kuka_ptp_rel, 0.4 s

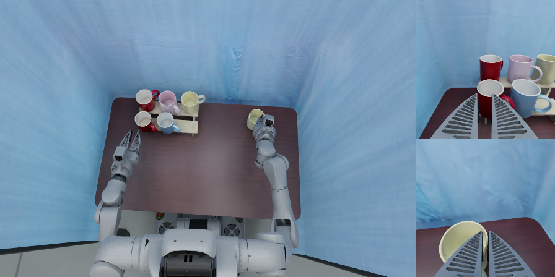R joints -53 -24 0 -118 53 -58 -41, 608 -319 102, 76 -14 -64, -18 -98 0, 9. L joints 92 12 -19 -148 -21 40 -3, 474 299 190, 92 -6 -39, -6 -100 0, 24. Camera 67 -41 1412, 31 0 -95, 2 -100 1

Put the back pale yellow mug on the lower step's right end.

R: PTP_REL {A1 1.15, A2 0.92, A3 0.85, A4 -2.70, A5 2.89, A6 -4.47, A7 -2.89}
R: GRIP(0.0)
L: PTP_REL {A1 0.00, A2 0.01, A3 0.00, A4 -0.01, A5 -0.05, A6 0.06, A7 -0.02}
L: GRIP(25.7)
